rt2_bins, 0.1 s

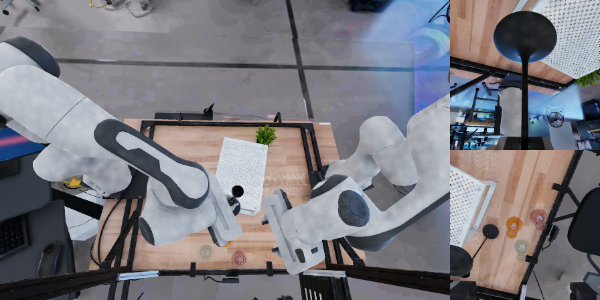R -278 -100 389, -11 36 -93, -96 -29 0, 67. L -175 5 375, 37 -75 -55, 90 43 1, 5. Camera -324 60 1050, 44 -4 -90, 0 -100 4

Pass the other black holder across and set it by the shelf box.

0 128 128 128 128 128 128 32 128 128 126 128 128 128 255
